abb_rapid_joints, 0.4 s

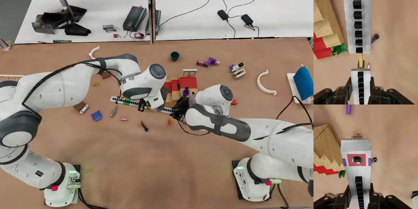R joints 13 -23 47 -152 68 156 108, 274 -94 244, 15 52 -84, -97 24 -2, 33. L joints -28 14 -37 -109 20 106 33, 317 70 250, 7 25 -96, -97 25 -1, 33. Camera -157 -10 1206, 44 0 -90, -2 -100 -1
T_ROB_R: MoveAbsJ [13.0,-22.6,46.8,-152.0,67.8,156.1,107.7], vmax, fine, tool0;
T_ROB_R: g_MoveTo 33.2;
T_ROB_L: MoveAbsJ [-28.0,13.7,-36.6,-108.8,20.0,106.1,33.3], vmax, fine, tool0;
T_ROB_L: g_MoveTo 32.9;

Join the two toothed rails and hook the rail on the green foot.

T_ROB_R: MoveAbsJ [13.2,-22.0,46.5,-152.0,67.9,156.2,107.2], vmax, fine, tool0;
T_ROB_R: g_MoveTo 0.1;
T_ROB_L: MoveAbsJ [-27.9,13.7,-36.5,-108.9,20.1,106.3,33.2], vmax, fine, tool0;
T_ROB_L: g_MoveTo 0.2;
